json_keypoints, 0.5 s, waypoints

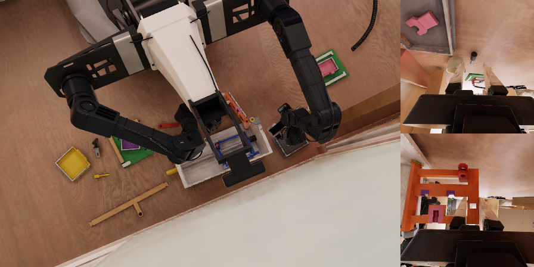R 56 127 105, -9 78 -62, -99 -16 -5, 24. L 221 352 57, -13 38 -92, -97 -25 3, 36. Camera 328 -115 1494, -13 6 -99, 42 91 0
{"right": {"points": [67.0, 34.1, 179.8, 77.4, 130.9, 106.2, 34.1, 123.8, 103.9]}, "left": {"points": [236.5, 306.3, 166.5, 194.5, 344.9, 57.3, 248.4, 359.1, 55.8]}}

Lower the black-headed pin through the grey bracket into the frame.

{"right": {"points": [73.7, 53.6, 198.6, 74.1, 140.2, 114.2, 44.7, 135.4, 114.4]}, "left": {"points": [236.7, 306.3, 166.5, 194.7, 345.0, 57.3, 248.5, 359.1, 55.8]}}
